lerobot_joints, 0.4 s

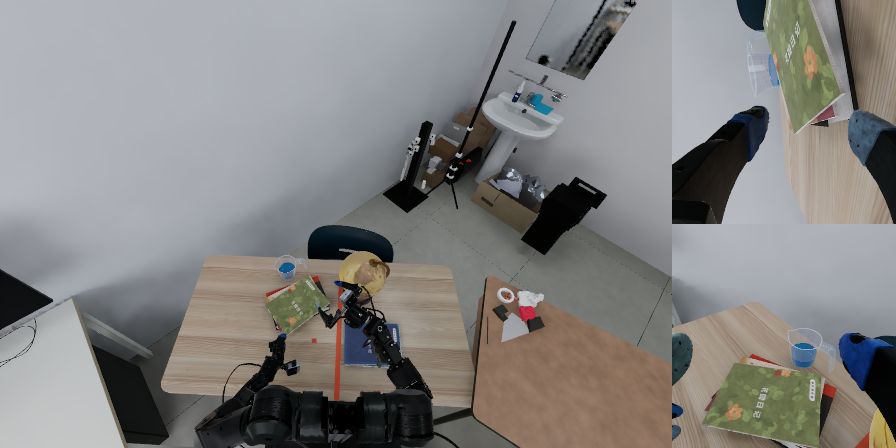R joints 21 19 -30 105 32 14 -24, 352 42 334, 63 78 -5, 78 -63 2, 93. L joints 14 -50 38 84 48 26 9, 266 205 98, 90 -26 -36, -34 11 -93, 50. Camera -71 34 1253, 62 -2 -79, 1 -100 3
{"right_j1.pos": 20.8, "right_j2.pos": 19.3, "right_j3.pos": -30.1, "right_j4.pos": 104.8, "right_j5.pos": 32.0, "right_j6.pos": 14.2, "right_j7.pos": -24.0, "right_grip.pos": 100, "left_j1.pos": 13.9, "left_j2.pos": -50.0, "left_j3.pos": 38.0, "left_j4.pos": 83.9, "left_j5.pos": 48.0, "left_j6.pos": 26.0, "left_j7.pos": 9.1, "left_grip.pos": 54}

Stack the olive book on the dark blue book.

{"right_j1.pos": 20.8, "right_j2.pos": 19.3, "right_j3.pos": -30.1, "right_j4.pos": 104.8, "right_j5.pos": 32.0, "right_j6.pos": 14.2, "right_j7.pos": -24.0, "right_grip.pos": 100, "left_j1.pos": 15.2, "left_j2.pos": -49.0, "left_j3.pos": 35.6, "left_j4.pos": 82.9, "left_j5.pos": 48.0, "left_j6.pos": 25.4, "left_j7.pos": 7.4, "left_grip.pos": 54}
